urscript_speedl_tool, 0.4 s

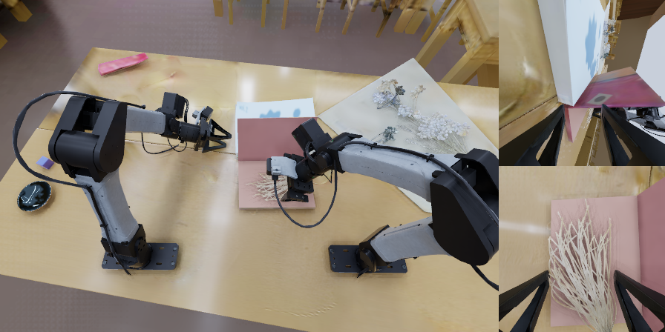R 97 669 279, -47 88 -2, 0 2 100, 91. L -86 659 431, 92 38 1, 38 -92 1, 53. Camera 730, -1 89 46, 100 1 0

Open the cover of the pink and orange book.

speedl(in_tool([0.000, -0.001, 0.000, 0.00, 0.00, 0.00]), a=5) # right
rq_move(27) # right
speedl(in_tool([0.004, -0.001, -0.002, 0.00, 0.02, 0.01]), a=5) # left
rq_move(115) # left
